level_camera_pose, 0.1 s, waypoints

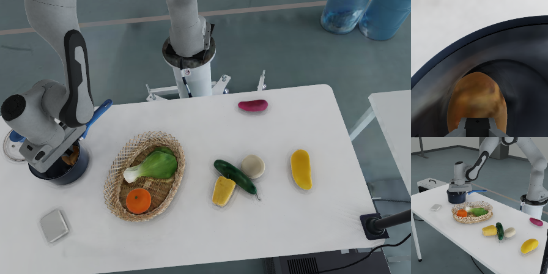R -514 838 374, 0 100 0, -57 0 -82, 0. Camera 895, -5 89 45, 100 5 0
R371709344500600500443500418000

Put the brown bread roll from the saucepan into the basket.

R372710344500600500443500418000
